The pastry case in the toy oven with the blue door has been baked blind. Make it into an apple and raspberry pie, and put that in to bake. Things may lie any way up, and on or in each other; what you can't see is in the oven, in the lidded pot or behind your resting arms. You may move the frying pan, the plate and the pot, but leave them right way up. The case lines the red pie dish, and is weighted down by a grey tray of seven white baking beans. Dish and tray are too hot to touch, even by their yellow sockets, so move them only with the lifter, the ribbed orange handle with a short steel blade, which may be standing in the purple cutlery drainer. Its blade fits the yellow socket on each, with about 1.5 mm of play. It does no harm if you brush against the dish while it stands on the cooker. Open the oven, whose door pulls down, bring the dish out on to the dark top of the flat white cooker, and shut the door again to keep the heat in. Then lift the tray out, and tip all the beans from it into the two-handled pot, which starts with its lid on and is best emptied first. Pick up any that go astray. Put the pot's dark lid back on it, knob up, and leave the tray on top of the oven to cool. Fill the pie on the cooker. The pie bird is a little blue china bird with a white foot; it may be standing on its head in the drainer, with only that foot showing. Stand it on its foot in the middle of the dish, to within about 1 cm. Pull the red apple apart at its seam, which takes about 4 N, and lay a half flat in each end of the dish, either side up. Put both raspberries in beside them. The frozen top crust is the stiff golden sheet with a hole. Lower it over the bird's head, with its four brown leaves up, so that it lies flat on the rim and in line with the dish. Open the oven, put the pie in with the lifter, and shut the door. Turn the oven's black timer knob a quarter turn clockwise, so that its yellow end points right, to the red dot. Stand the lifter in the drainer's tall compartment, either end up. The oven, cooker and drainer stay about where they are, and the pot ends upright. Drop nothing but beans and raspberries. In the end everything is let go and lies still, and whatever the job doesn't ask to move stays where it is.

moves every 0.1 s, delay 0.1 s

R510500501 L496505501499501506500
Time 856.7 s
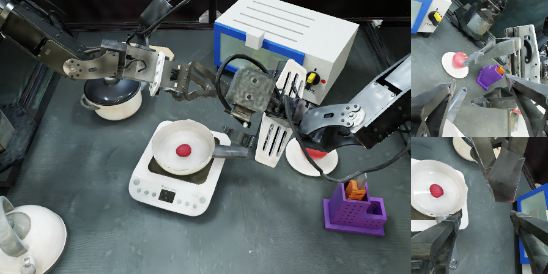C551 R508599351438547563536446576063 L508590352595530503523432431063

R520500501 L493509503497502512500
R529495507495503500500 L490510505496502516500
R534490512490506501500 L490507507496501517500
R526491512491506501500 L494501505498501511500
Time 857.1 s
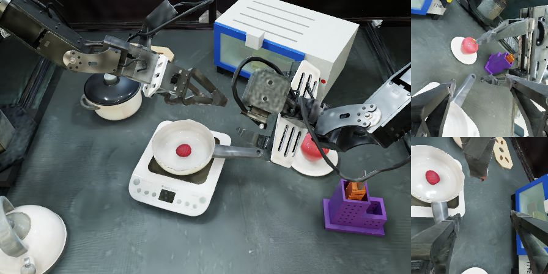C551 R516600352440550562535447577063 L504596352589545500533434432063

R518491516488508500500 L493502504497501512463
R513491521485510498500 L491503506496501515463
R511489527482513498500 L488505507496501519476
R508488528482514499500 L486506508498501520494
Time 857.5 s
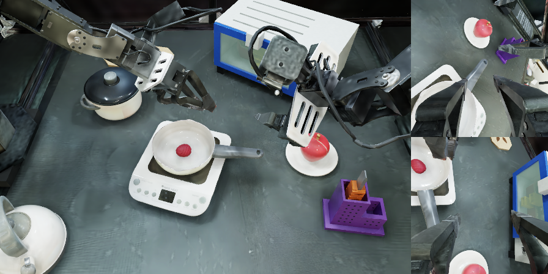C551 R523598358447561559541457580063 L500601353579561495545437436029

R504486525481514500500 L485506508501502520500
R502485524481513500500 L484506508499502519500
R502485524481513500500 L483507508498501520500
R502485524481513500500 L482509508498501521500
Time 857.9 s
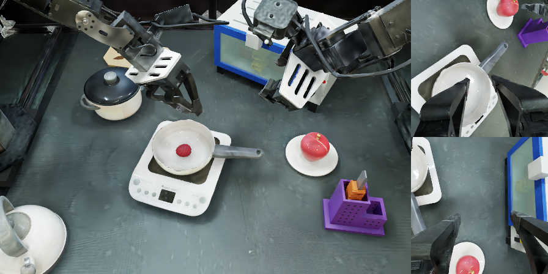C551 R526596367459575553551471581063 L493605354560579492558449436026

R502485524481513500500 L481507507498501521500
R501484523482513501500 L481506506499500520500
R499486516488510502500 L488502505499499513500
R499487514489509502500 L490500505500500511500
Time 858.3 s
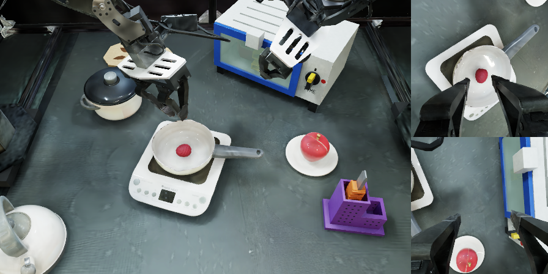C551 R528594375469586542562485577063 L486610356538592489568464436026

R498487512490507502500 L489500505500500510500
R499487514490507502500 L490499506500499510500
R498489513492506502500 L493498505500499508500
R498489510493505502500 L494497504499499507500
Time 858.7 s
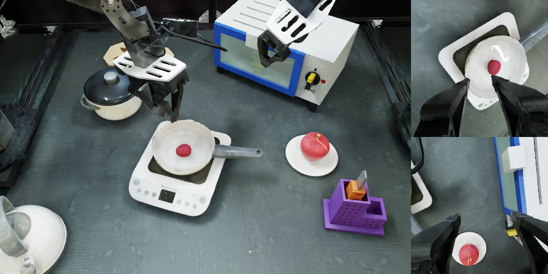C551 R529592378474590534568492573063 L481611357525596488572473436026

R497490509494505502500 L495497504500499506500
R497491510494505501500 L495497504500499506500
R497492510495504501500 L495497504500499506500
R497493510495504501500 L496497504500499505500
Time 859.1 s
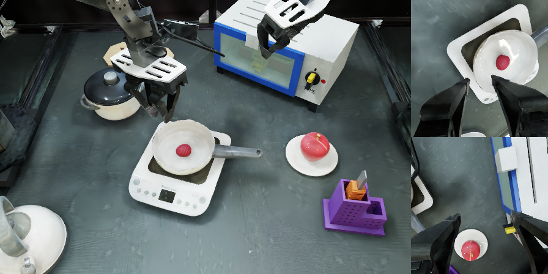C551 R530590381476593528571497570063 L478612357516598488575480436026

R497493507497503502500 L499497503
R496495505 L502496502
R495495503 L503495502
R495495503 L503496502
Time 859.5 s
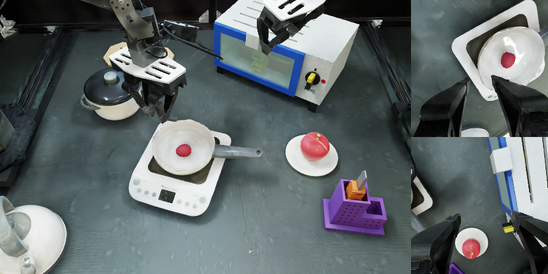C551 R530590382477594526573499569063 L476612358512599488575483436026

R495495503 L504495502
R495495503 L502496501
R496496504 L502497502
R497497503 L501498501
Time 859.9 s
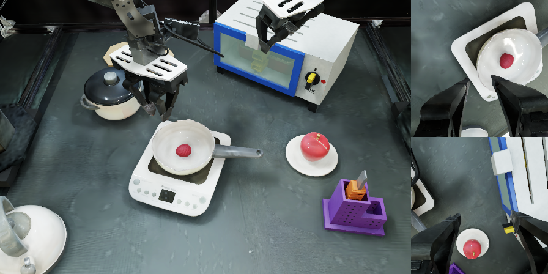C551 R530589382476594526573500568063 L477612358513598488575482437026

R499499501
hold
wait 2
R499495506500501500500 L500509500
R499489512500503500500 L500519500499501500500
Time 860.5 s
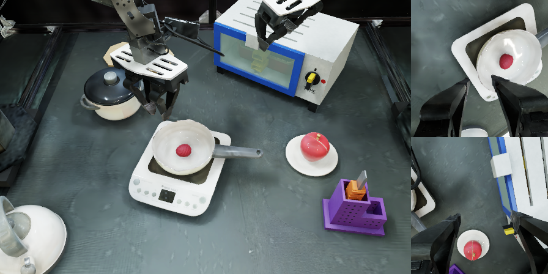C551 R529588383475593526573500568063 L477611358513598488576482437026

R498486525500507500460 L500525499
R499486535500510499460 L498527498
R499489531500508499460 L496522498500501501500
R499500532500508499475 L496520498
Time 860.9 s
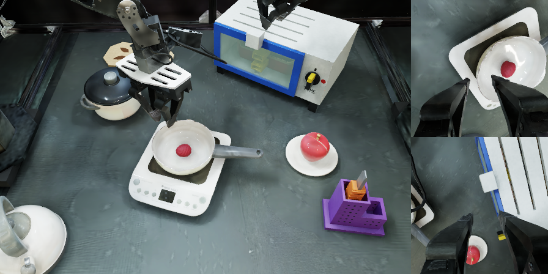C551 R528584392478593528578500562026 L479617358515598488575481437026

R498509533500509500487 L497520497
R498510528500508500500 L496518497
R499510522500506500500 L496512496
R498510517500505501500 L495508497
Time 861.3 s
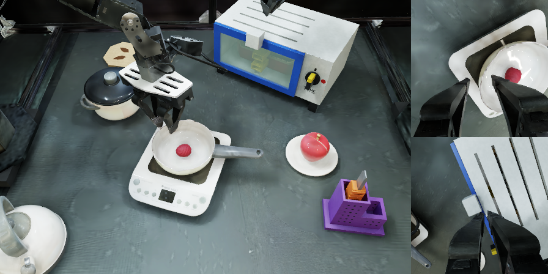C551 R527586402481594530583499555003 L479621359516598488575481437026

R499507511500504501500 L495507497
R500503505 L495507497
L494507497499502503500
L494506497
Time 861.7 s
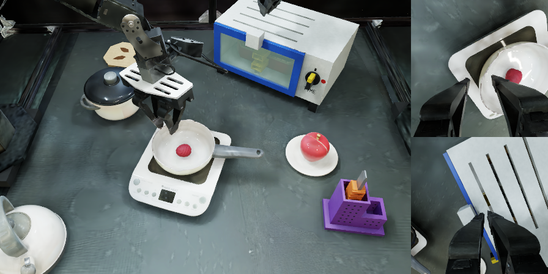C551 R527589405481593530585500553003 L479622359515598488575481437026

L495504497500501502474
L497502498500500501474
L499502499500500500487
hold
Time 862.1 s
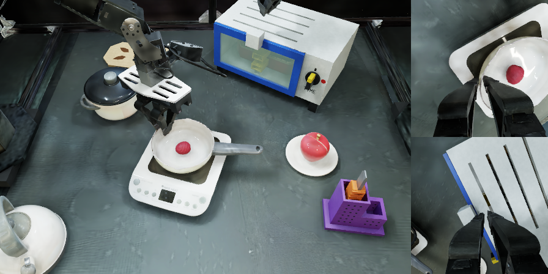C551 R527589405481593530585500552003 L478623358514598488575482436004

hold
hold
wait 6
L499491500
L499482500
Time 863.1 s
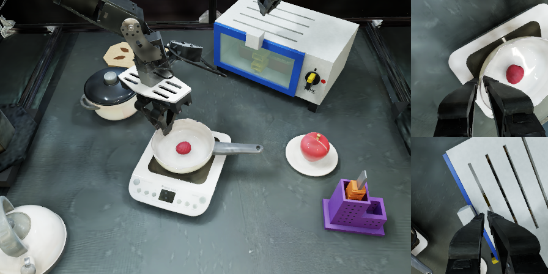C551 R527589406481593531586500552003 L478623358514598488575481436004

L496474493500501500497
L497468486
L494471475500503497497
L490476468500504497497
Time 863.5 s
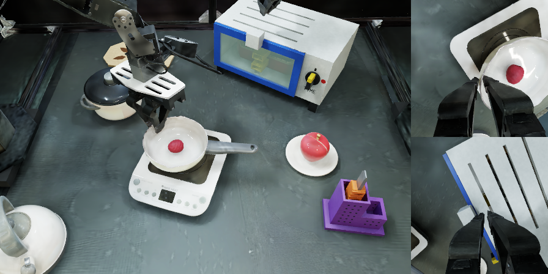C551 R527589406481593531586500552003 L475618355511599487575483436004

L491484474500504498497
L487489473500503499497
L484493471500503499497
L487494475500503499497
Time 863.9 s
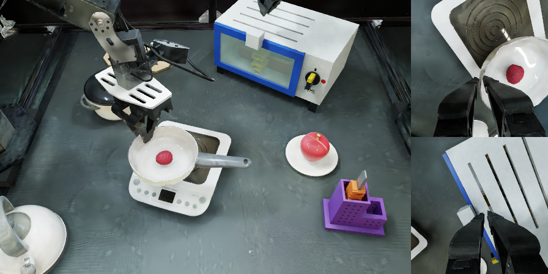C551 R527589406482593531586500552003 L470614345511598487572483433004

L487496473500504499497
L485498471500503499497
L488497475500503498497
L487501473500504498497
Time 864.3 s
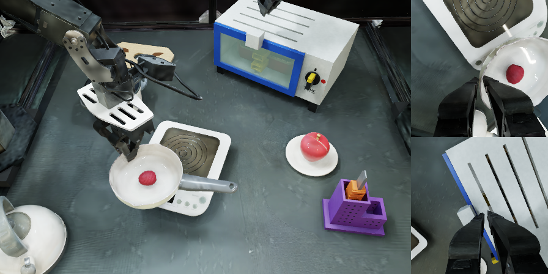C551 R527589406482593531586500552003 L465614335511599486569483430004

L486503472500503498497
L488503476
L490504477500503499497
L491504481
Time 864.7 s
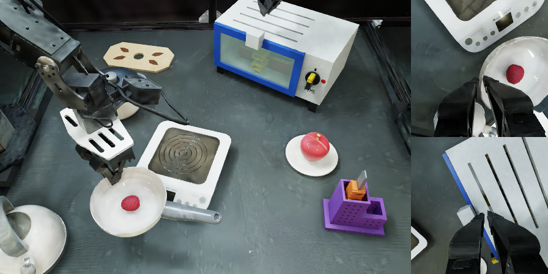C551 R527589406482593531586500552003 L460616325511598486567483428004

L492505482500502499497
L492505484
L496504489
L497504492
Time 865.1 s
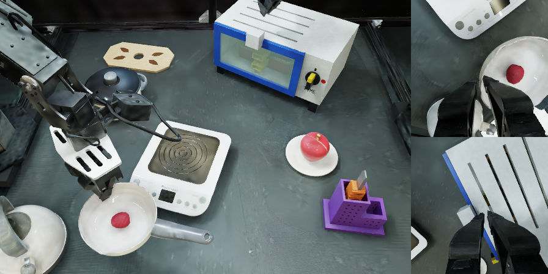C551 R527589406482593531586500552003 L457617319511598486565482426004

L497503493500501500497
L497503493
L497503492
L497504493
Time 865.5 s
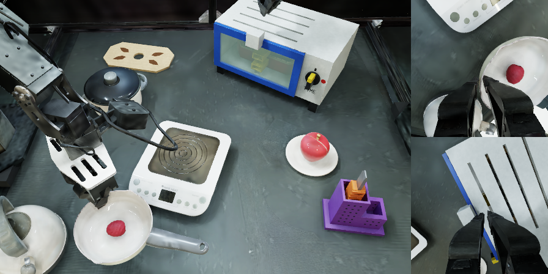C551 R527589406482593530586500552003 L455619317511598486565482426004

L497504493500501500497
L498502496
hold
hold
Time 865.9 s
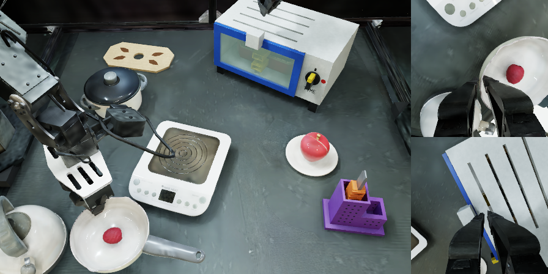C551 R527589406482593530586500552003 L454620315511598485564482425004

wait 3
R501508501 L502508499501500499497
R501517500 L503516498502501499497
R501522500 L503520498
R502525500 L501519499
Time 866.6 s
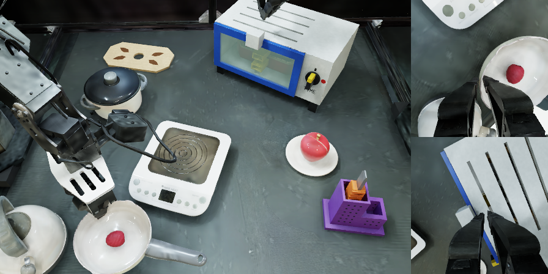C551 R527591405481593531585500552003 L455623315512598487564482425004

R501518500 L501517499
R501512500 L500516499
R500508500 L500510500
R500507500 L499504500
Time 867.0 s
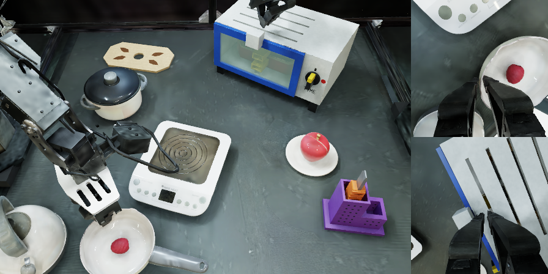C551 R527595405480593531585501552003 L455629315512598487564483425004

R494506492
R489506484
R483506475 L500501500500501499516
R478505471 L500501500500501499516
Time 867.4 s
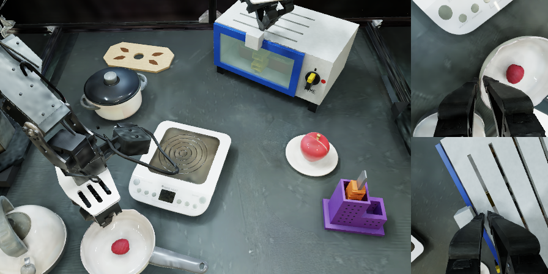C551 R526597403482593531586500551003 L455630315512598487564483425005

R476511468 L500500500500501500512
R476515468
R478520471
R479522474
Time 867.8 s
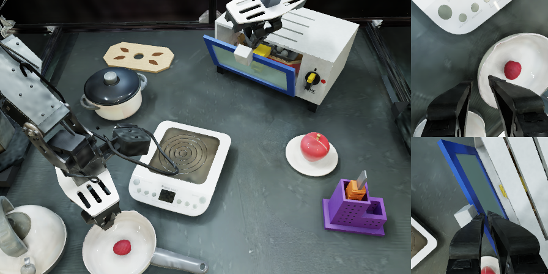C551 R520601393482593531586500551003 L455630315512598487563483424018

R481525476
R481527477
R483529479 L500488500
R486531481 L500476499
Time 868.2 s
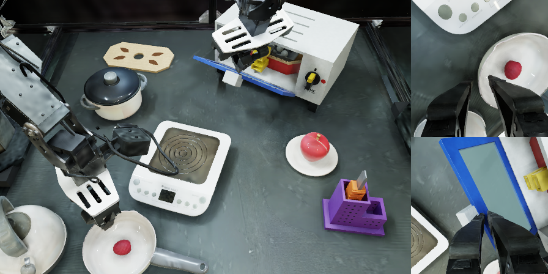C551 R514609385482593530586500551003 L455630315511599487563483424018

R489531484 L515469499501502495500
R492532487 L527468500502504492500
R495526490 L527475500502504492500
R498521494 L533480501503505491500
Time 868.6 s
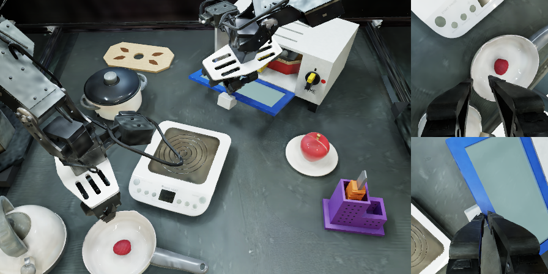C551 R510619381481593530586501551003 L459622315515598489559483421018

R499517496 L540485503504507489500
R500518497 L545488504505508488500
R500514497 L535491503503505491500
R501509497 L535490502503505491520
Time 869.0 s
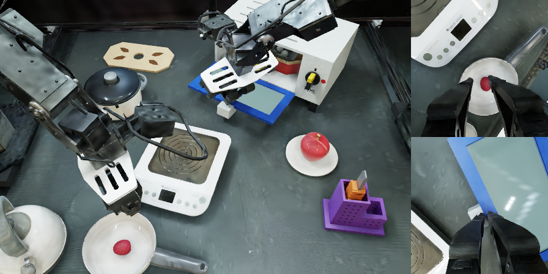C551 R509624380481593530586501551003 L470617315524597492550480416018

R501504498 L540489503504507489520
R502504498 L546488503505508488512
R502503498 L536490503503505490500
R501502498 L536489502503505490500
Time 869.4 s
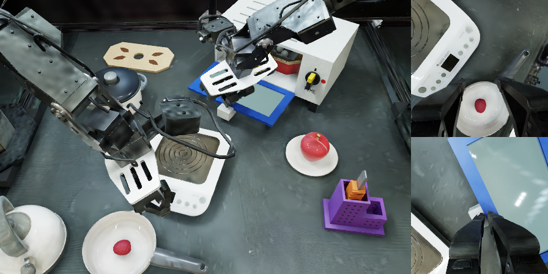C551 R509625379481593530586501552003 L482615316534594495541480411038

R501502499 L540488503504507489500
L546487503505508488500
L535489503503505490500
L535489502503505490500
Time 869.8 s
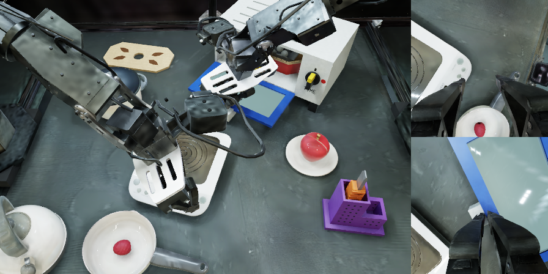C551 R509626379481593530586500552003 L494613317543590496531481407038

L540487502504507489500
L546486504505508487500
L536486504503506490500
L536486504503506490500
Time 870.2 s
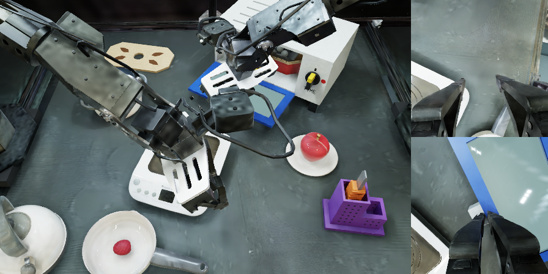C551 R509626379481593530586500552003 L506611318552585497521483404038

L541485503503507489500
L546484503504507487500
L535485503503505489500
L535485503503506489500
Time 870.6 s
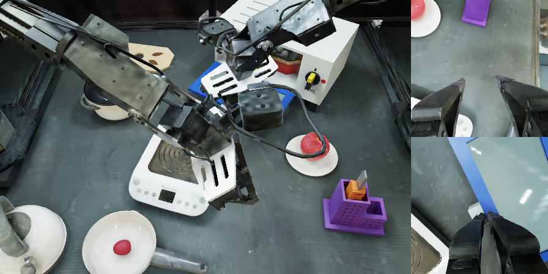C551 R509626379481593530586500552003 L518609318560580496512487402038

L540483502503507488500
L546481503504508487500
L535483504503505489500
L534482504502505489500
